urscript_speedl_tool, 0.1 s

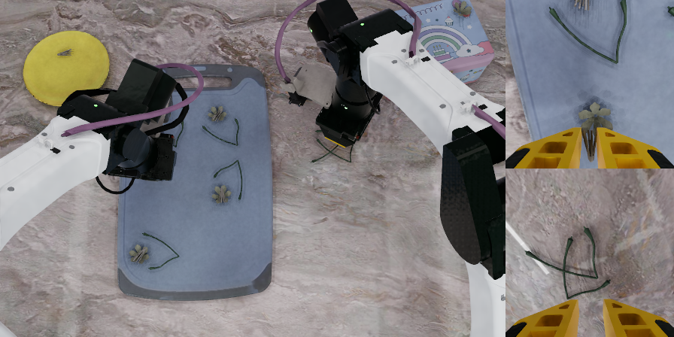R 126 817 383, 0 100 1, 50 -1 86, 17. L -172 818 329, 3 97 23, 99 1 -13, 10. Camera 871, -2 93 36, 100 2 0

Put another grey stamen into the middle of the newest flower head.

speedl(in_tool([0.005, 0.009, 0.029, 0.00, 0.00, 0.00]), a=5) # right
rq_move(212) # right
speedl(in_tool([-0.013, -0.001, 0.022, 0.00, -0.06, 0.00]), a=5) # left
rq_move(238) # left
